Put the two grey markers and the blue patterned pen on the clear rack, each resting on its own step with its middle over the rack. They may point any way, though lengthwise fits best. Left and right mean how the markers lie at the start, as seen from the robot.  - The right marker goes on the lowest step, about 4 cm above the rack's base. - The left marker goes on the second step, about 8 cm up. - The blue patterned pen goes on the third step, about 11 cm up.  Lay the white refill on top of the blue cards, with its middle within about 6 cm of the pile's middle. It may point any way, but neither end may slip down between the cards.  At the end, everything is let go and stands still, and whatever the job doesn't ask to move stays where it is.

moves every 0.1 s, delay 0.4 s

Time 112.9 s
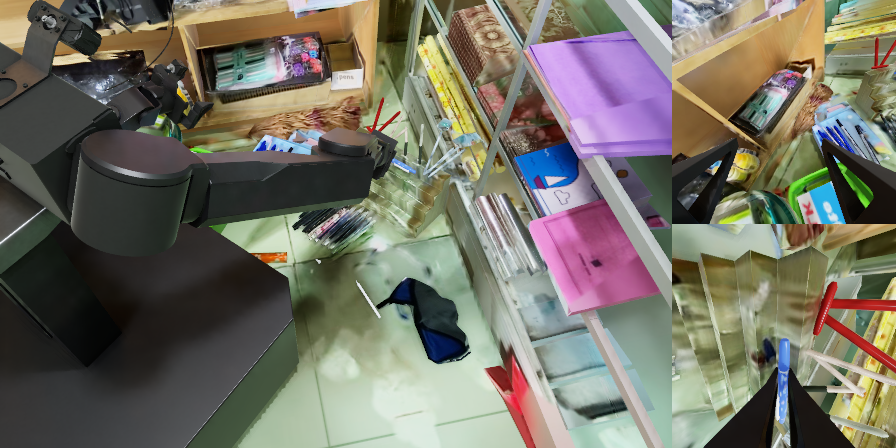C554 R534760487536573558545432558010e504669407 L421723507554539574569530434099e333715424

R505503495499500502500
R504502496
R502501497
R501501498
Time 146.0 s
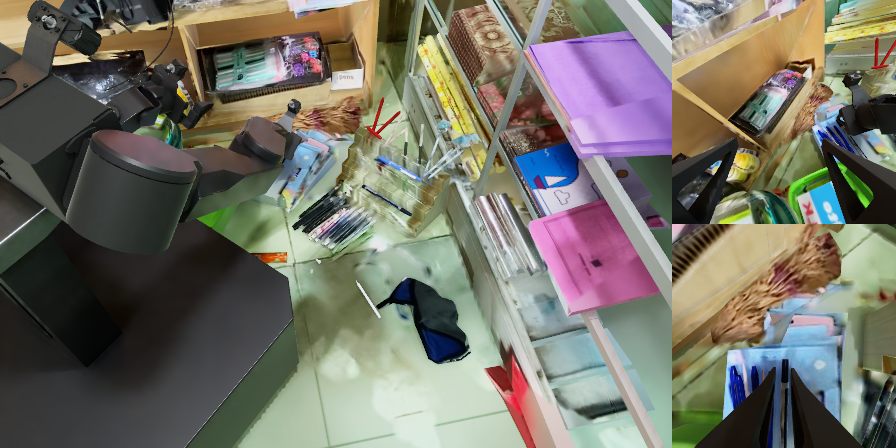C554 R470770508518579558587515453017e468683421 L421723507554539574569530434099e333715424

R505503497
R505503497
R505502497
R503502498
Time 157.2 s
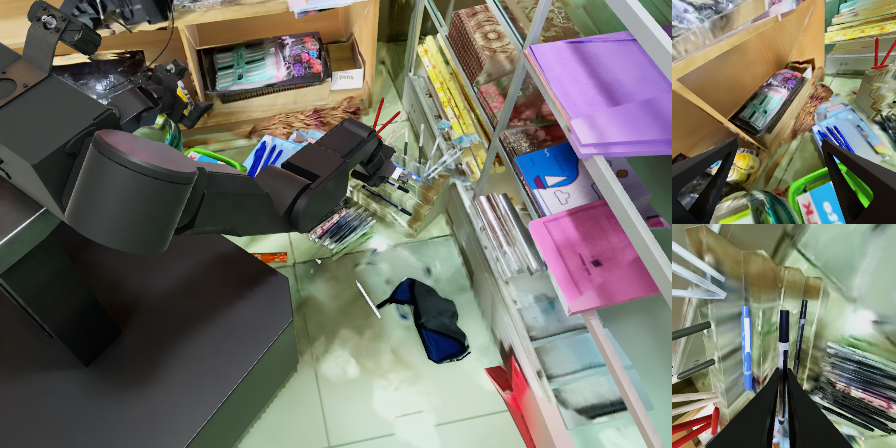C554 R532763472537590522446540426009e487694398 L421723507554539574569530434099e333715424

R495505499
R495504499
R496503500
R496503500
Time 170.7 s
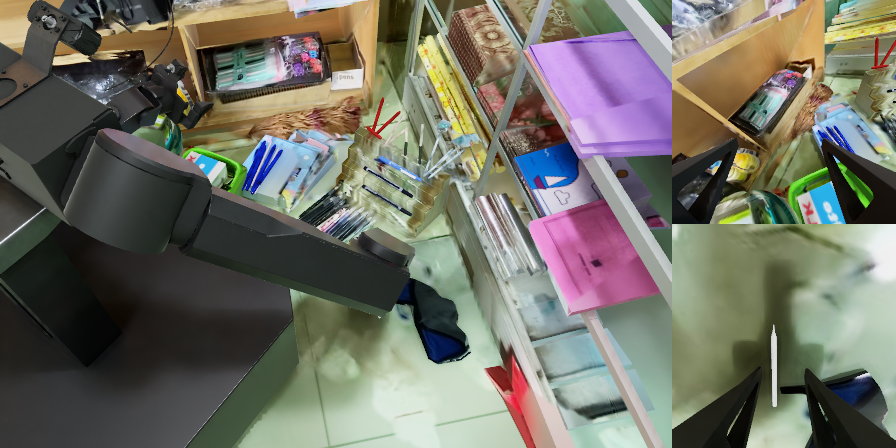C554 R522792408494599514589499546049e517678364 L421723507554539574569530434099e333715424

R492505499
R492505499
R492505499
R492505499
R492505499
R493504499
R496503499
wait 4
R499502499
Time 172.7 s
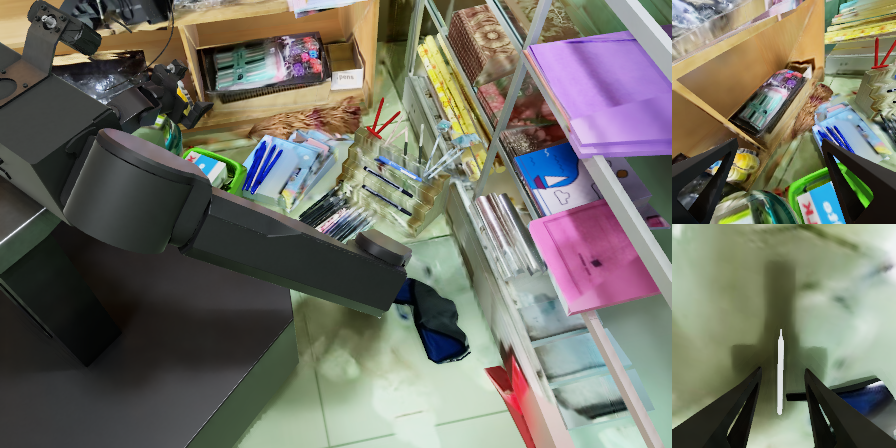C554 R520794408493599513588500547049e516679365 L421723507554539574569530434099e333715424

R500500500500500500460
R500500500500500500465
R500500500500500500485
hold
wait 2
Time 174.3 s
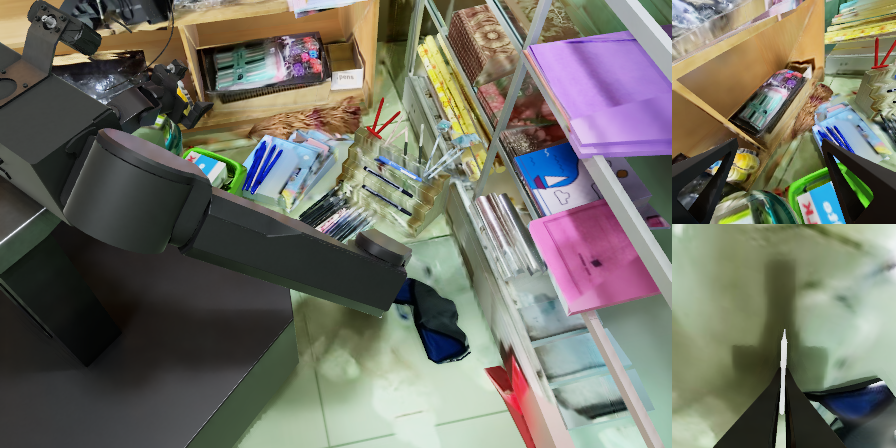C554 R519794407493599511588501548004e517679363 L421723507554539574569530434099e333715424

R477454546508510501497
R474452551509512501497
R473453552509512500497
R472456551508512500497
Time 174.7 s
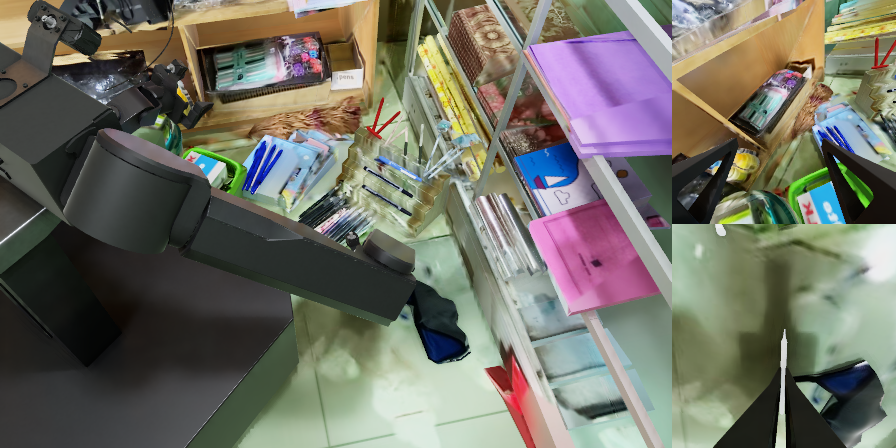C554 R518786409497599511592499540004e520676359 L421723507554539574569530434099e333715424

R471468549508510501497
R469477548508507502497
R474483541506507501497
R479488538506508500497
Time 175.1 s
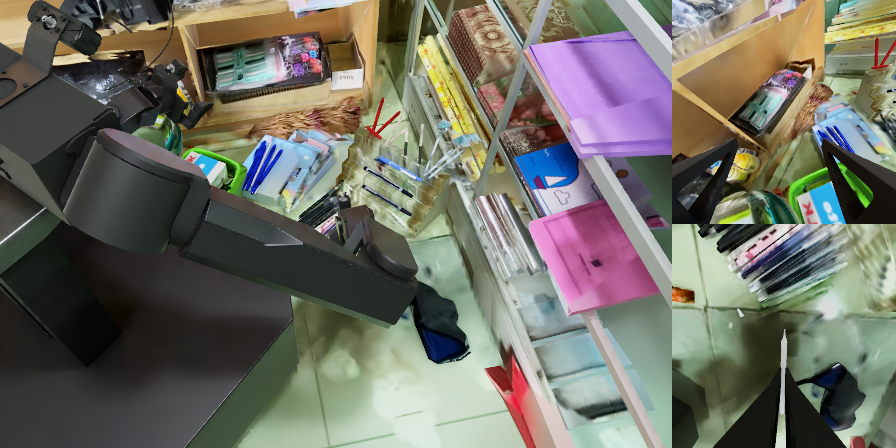C554 R511770426504598517598493517004e520675358 L421723507554539574569530434099e333715424

R479493539505508500497
R477496539505508501497
R486497527504506500497
R493500523502507499497
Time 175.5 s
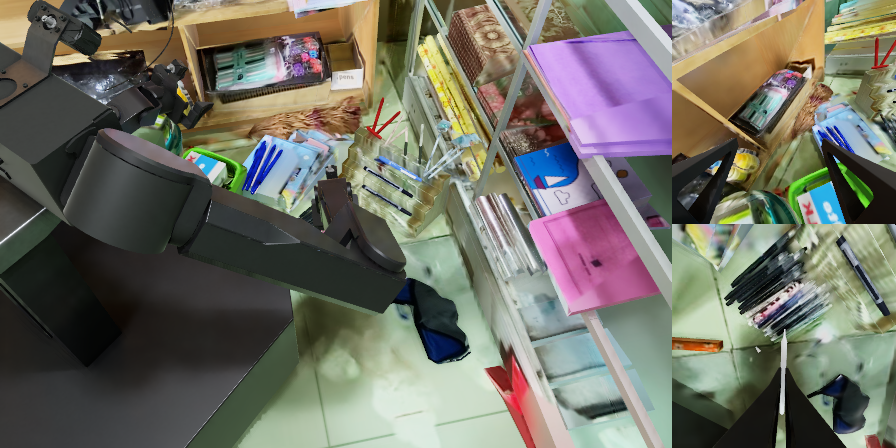C554 R501765441507597523600492504004e516680366 L421723507554539574569530434099e333715424

R494502525502509499497
R484503534503509500497
R485500527503506500497
R490500525502507500497
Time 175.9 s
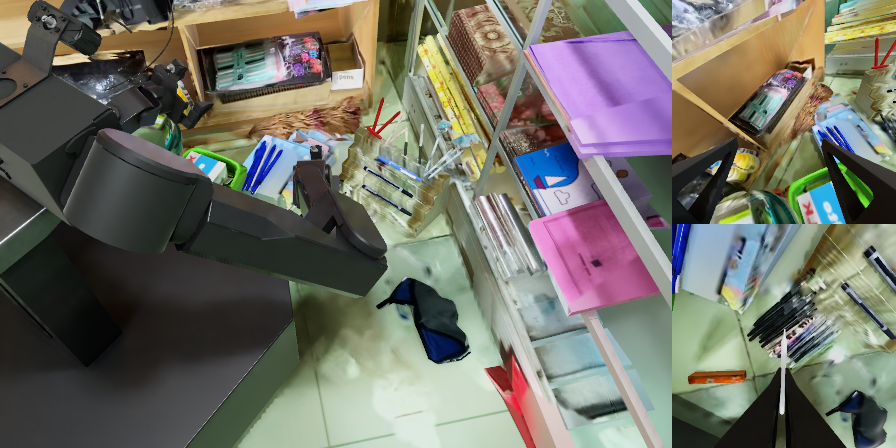C554 R493764453508596527600493497004e510685374 L421723507554539574569530434099e333715424

R494502526502510499497
R488502534503510499497
R487499528503506500497
R491499526503507499497
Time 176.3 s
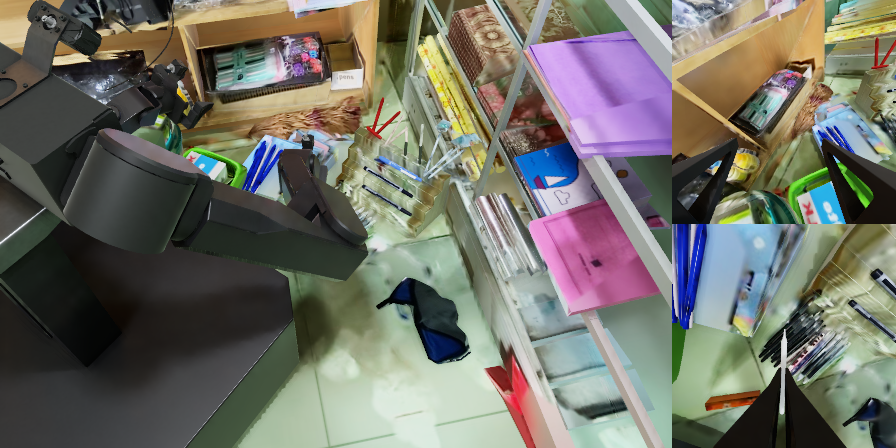C554 R486766463512595528599492485004e502689384 L421723507554539574569530434099e333715424

R498500528503510498497
R491500535503511498497
R490496529502507499497
R493496526502506500497
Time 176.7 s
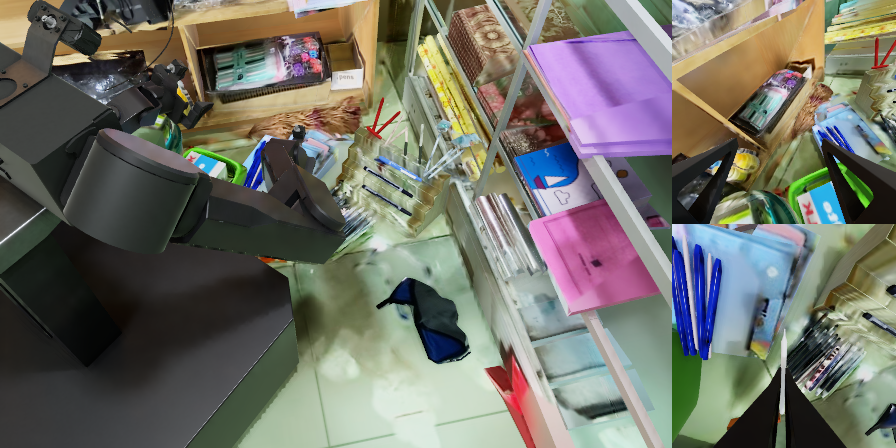C554 R480768473516594530596492475004e493692394 L421723507554539574569530434099e333715424

R502499523502508499497
R501500522501509499497
R494497521502507500497
R498496516502505500497
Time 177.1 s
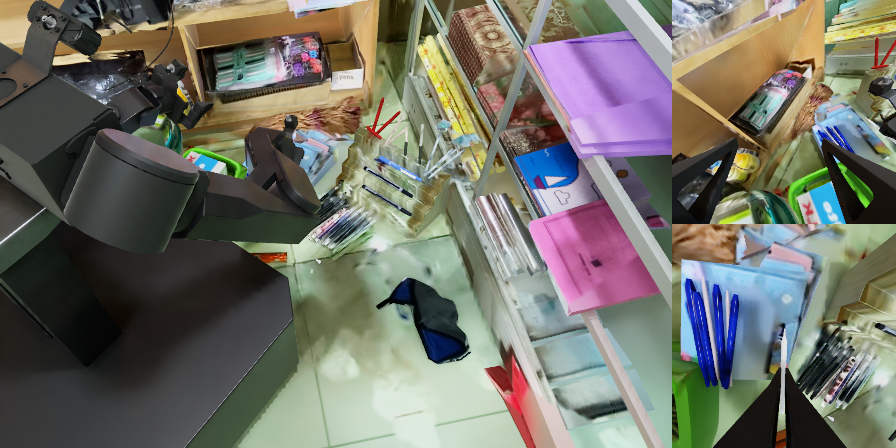C554 R474768483519593531594492467004e484693403 L421723507554539574569530434099e333715424

R503498511501505500497
R505498510500505499497
R502497511501504500497
R500495512501503500497
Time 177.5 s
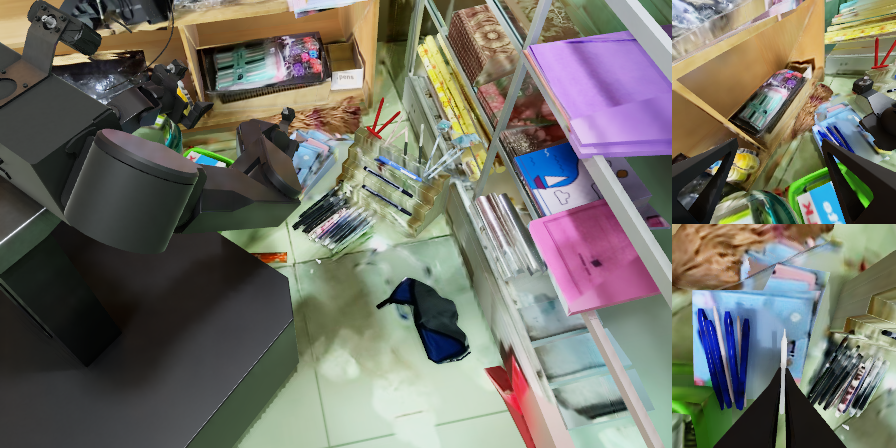C554 R471769491523592532591491459004e476691410 L421723507554539574569530434099e333715424

R503496509501503500497
R503496510501503500497
R502496509501503500497
R503496508
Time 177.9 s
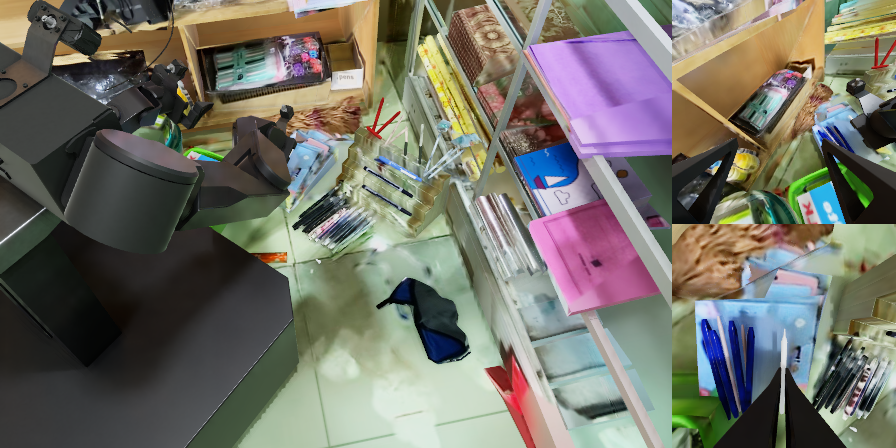C554 R470770493525592531589490455004e471690414 L421723507554539574569530434099e333715424

R503496505
R506496503
R506495503
R506495503
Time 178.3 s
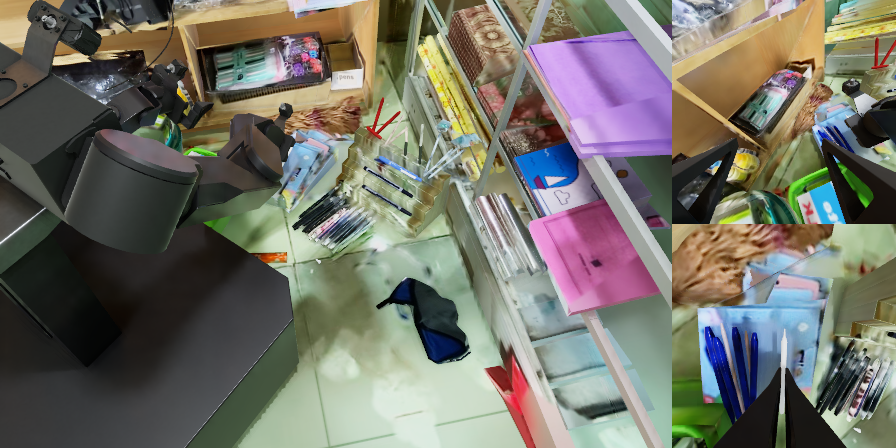C554 R469770496527591531588490453004e468689417 L421723507554539574569530434099e333715424

R505495504
R505495504
R505495504
R506495504
R506495504
R506496503
R505497501
R504498501
R503498502
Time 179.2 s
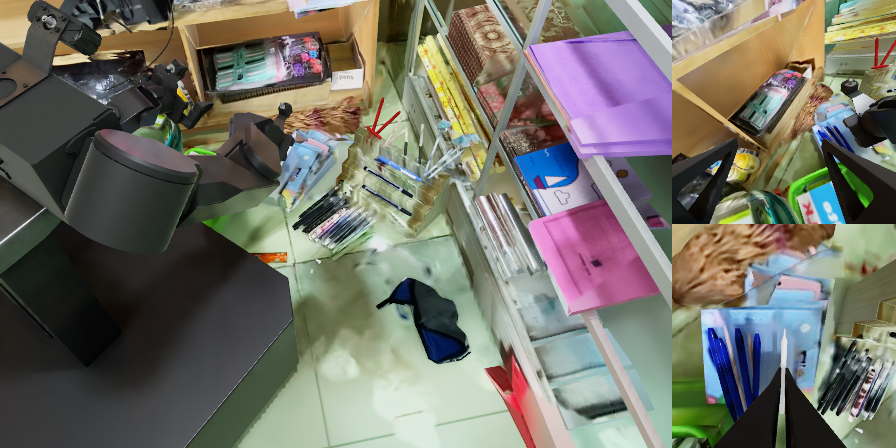C554 R469770496527591531588490453004e467688418 L421723507554539574569530434099e333715424

R503498502
R504498501
R504498501
R503498501
R503498501
R503498502
R503498502
R504498501
R503498501
R503498501
R503498501
R504506499500500502497
R503505500
R506503497
R502499501
R501498502
R501499501
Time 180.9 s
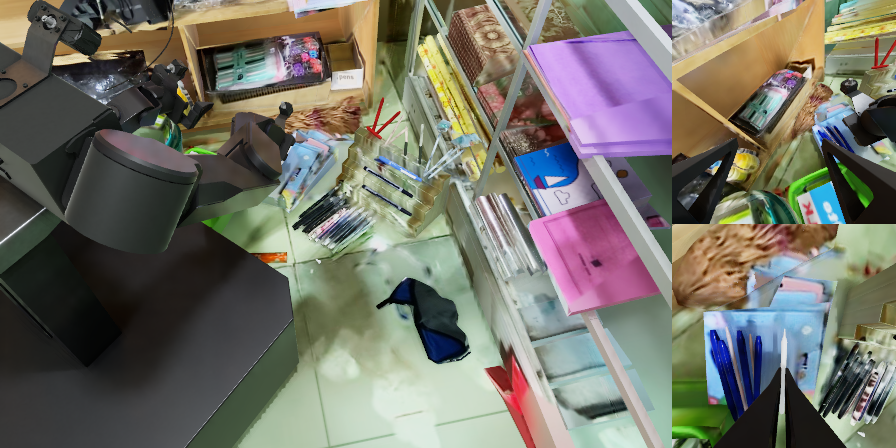C554 R469771496525592531588492453004e467688418 L421723507554539574569530434099e333715424

R501498502
R501498501
R501498501
R501498502
R501498502
R501498502
R501498502
R501498502
R501498501
R501498502
R500498502
R501498501
R500498502
R500498502
R500498502
R500498502
R500498502
R500498502
R501498501
R500498501
R500506500502499503497
R501512499502499506497
R505515494501500506497
R508515492500501504497
R507513493500500503497
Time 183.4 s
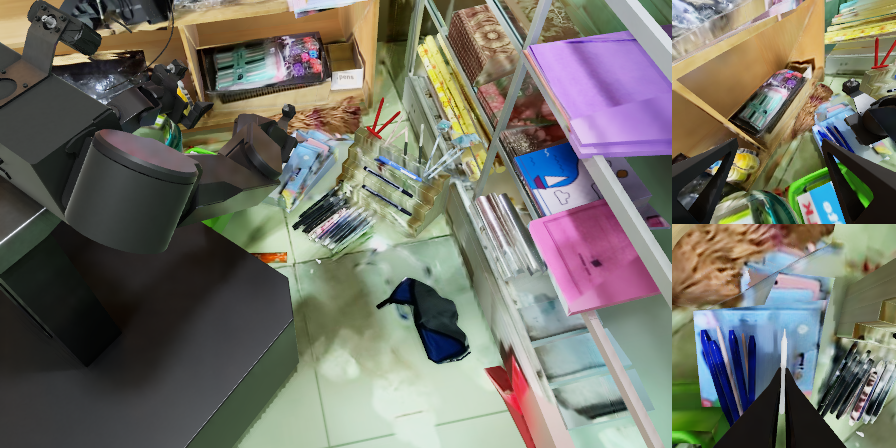C554 R470771496524592532588493453004e468688418 L421723507554539574569530434099e333715424

R508511492
R503507496500501502497
R498505500502500504497
R497504501502499504497
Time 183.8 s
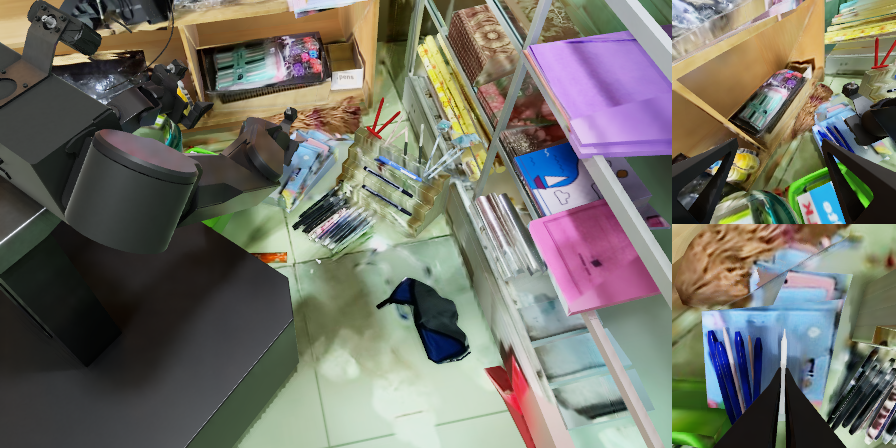C554 R469775497516592535589501455004e468688417 L421723507554539574569530434099e333715424

R498503501502499503497
R501502499
R501502498
R501502498
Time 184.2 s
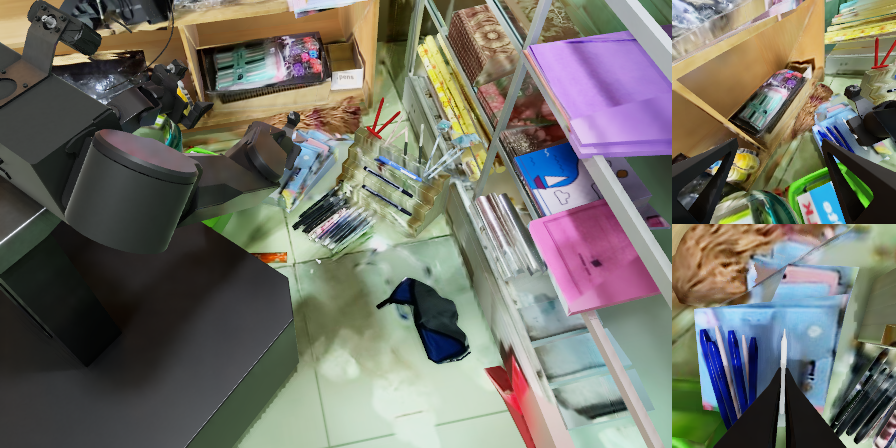C554 R469777497513592537589506455004e468688417 L421723507554539574569530434099e333715424

R501502498
R502502498
R502502498
R502502498
R501501498
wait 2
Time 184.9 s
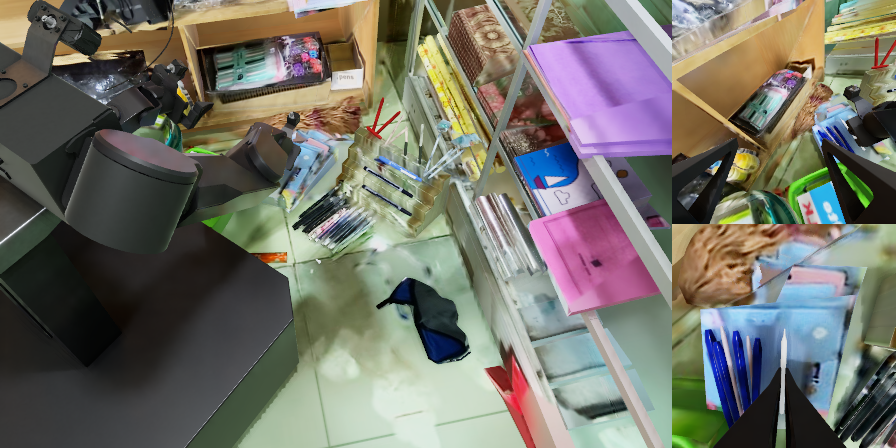C554 R468777498511592539590508456004e468688417 L421723507554539574569530434099e333715424

hold
R500502498
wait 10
R499500500500500500514
R499499501500500500507
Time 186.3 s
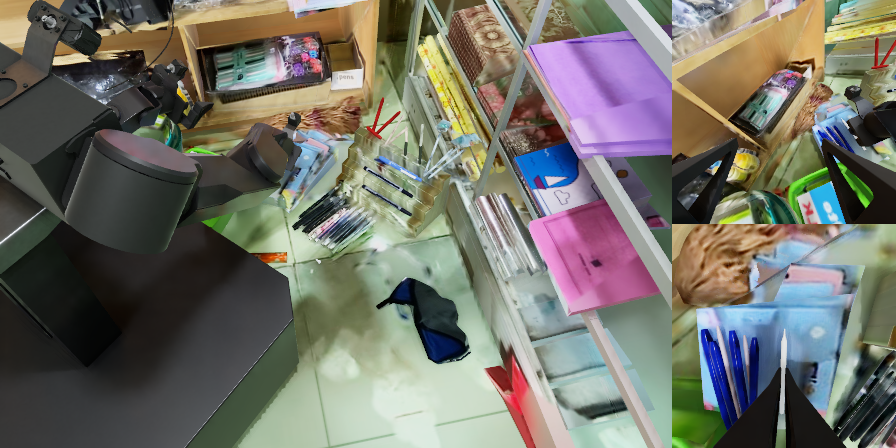C554 R469778497511592538589508456004e468688417 L421723507554539574569530434099e333715424

R499499501500500500504
hold
hold
R499499501
R496493504
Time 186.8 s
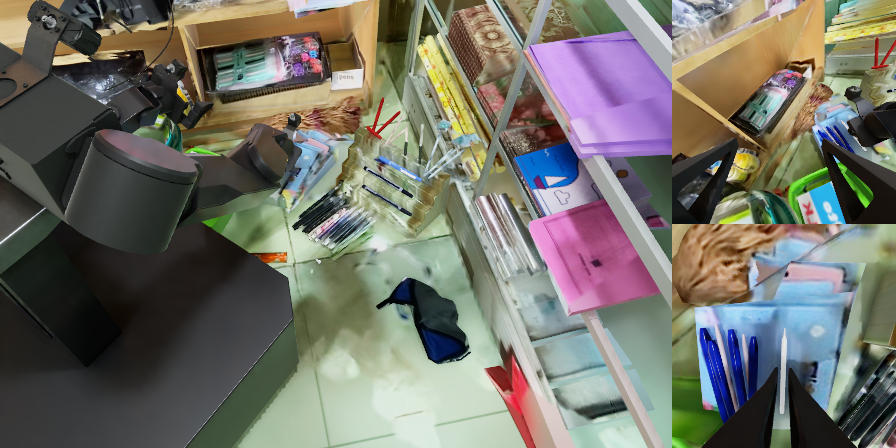C554 R469778497511592538589508456012e468688417 L421723507554539574569530434099e333715424

R494487507500499498500
R492481506499499495500
R492478503496500492500
R482472509500500496500
R473466517504500500500
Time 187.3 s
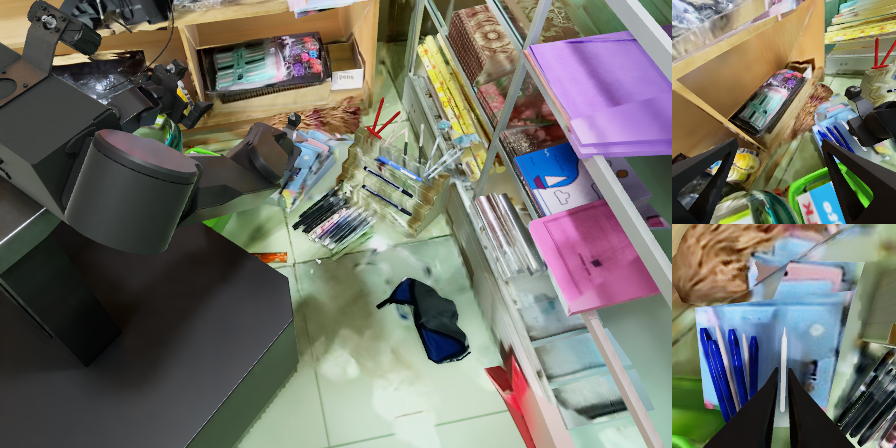C554 R469777497511592537589508455011e468688417 L421723507554539574569530434099e333715424

R473467517505499501500
R479473512504500501500
R489484506502500500500
R494492503500500499500e501494505
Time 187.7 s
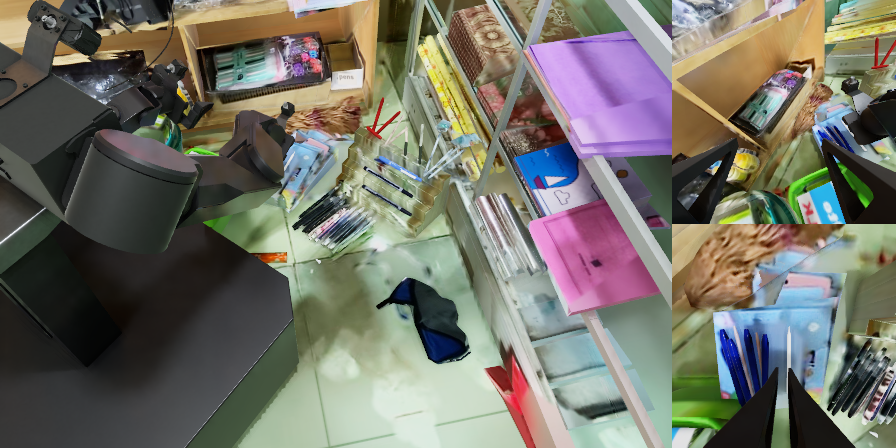C554 R465769498518593533587501451011e469688417 L421723507554539574569530434099e333715424

R499497501e501494505
R501495504501498498500
R504493506502499498500
R504494505
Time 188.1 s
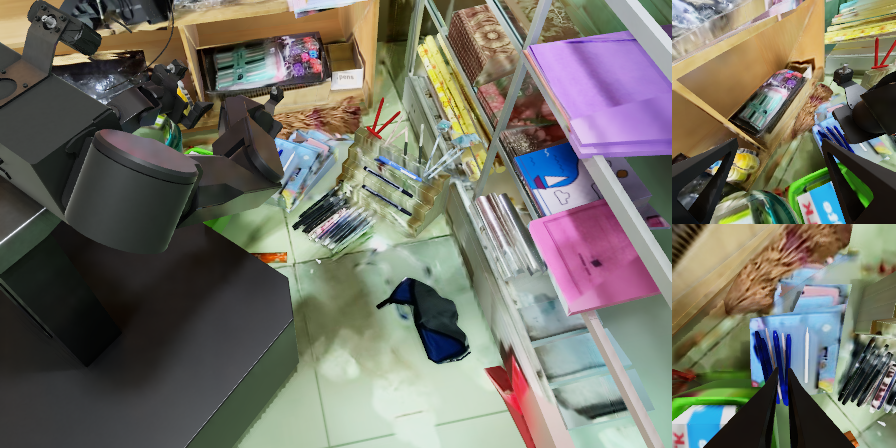C554 R459761500516592535586504449011e469688417 L421723507554539574569530434099e333715424

R504495504
R504495504
R504495504
R503495504
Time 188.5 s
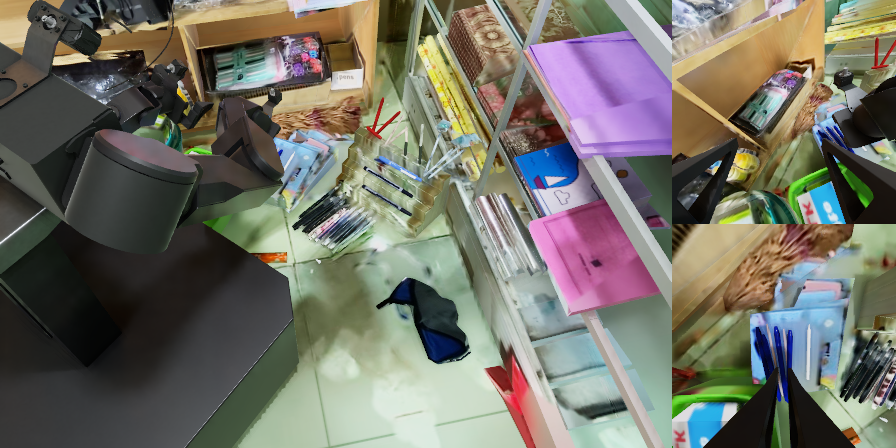C554 R458762500516593534586504449011e469688417 L421723507554539574569530434099e333715424

R502497503
hold
hold
hold
hold
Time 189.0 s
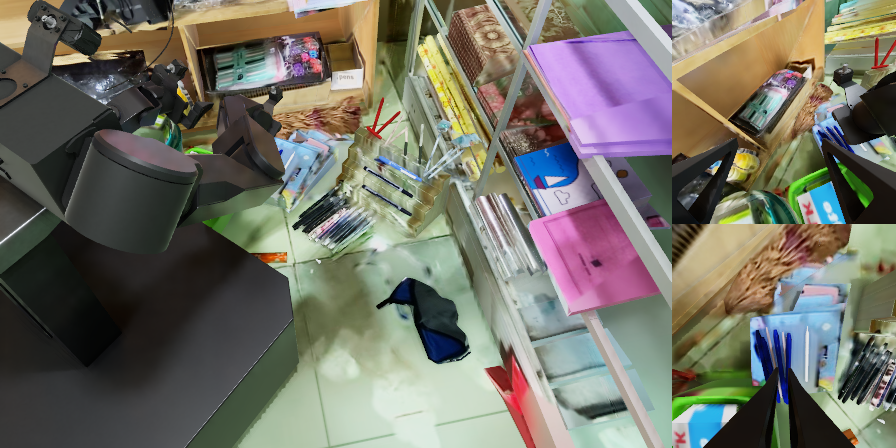C554 R459760501517592535586504449011e469687417 L421723507554539574569530434099e333715424

hold
hold
hold
hold
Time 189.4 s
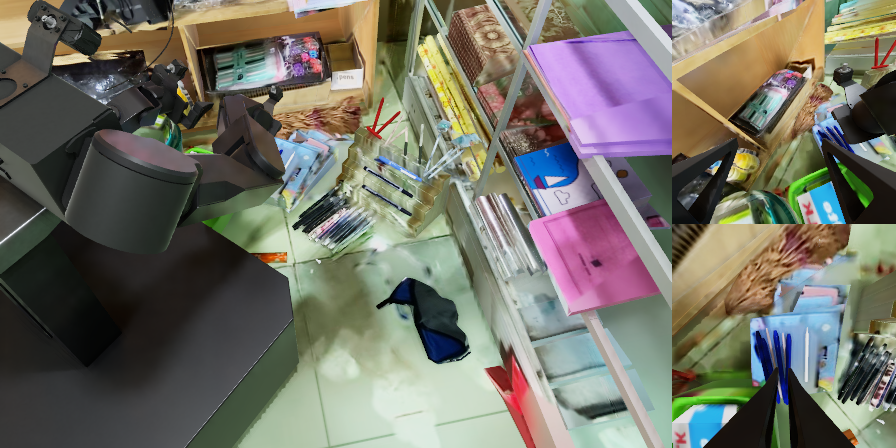C554 R459760501517592535586503449011e469687418 L421723507554539574569530434099e333715424

hold
hold
hold
hold
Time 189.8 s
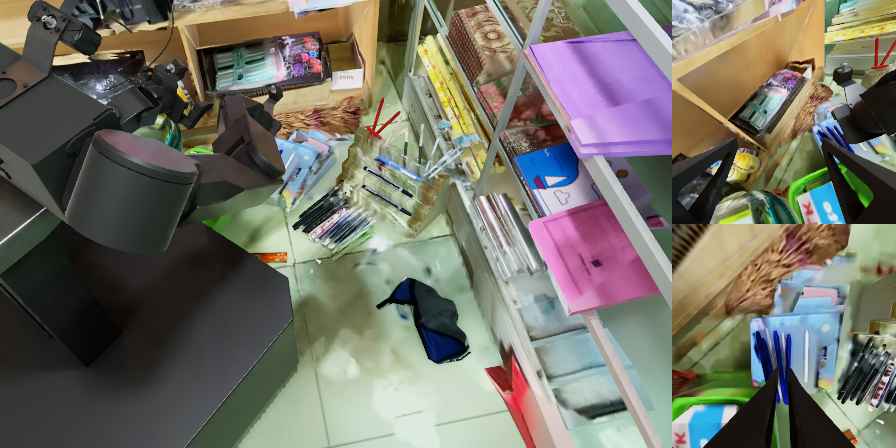C554 R459760501517592535586503449011e469687418 L421723507554539574569530434099e333715424

hold
hold
hold
hold
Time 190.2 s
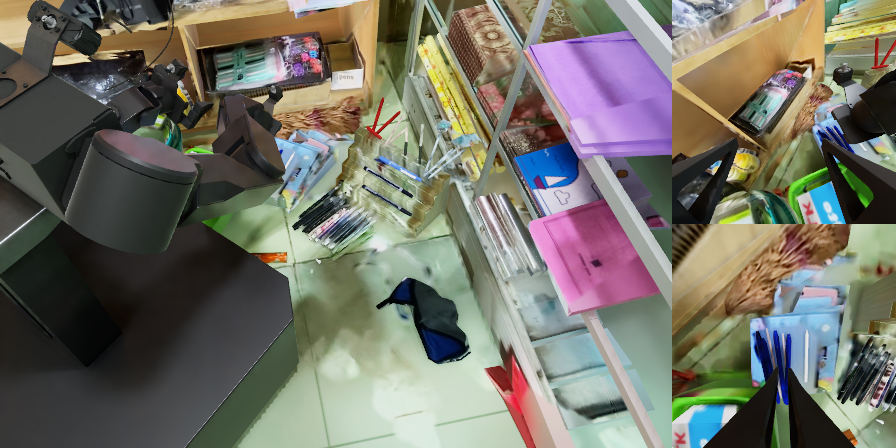C554 R459760501517592535586503449011e469687418 L421723507554539574569530434099e333715424

done
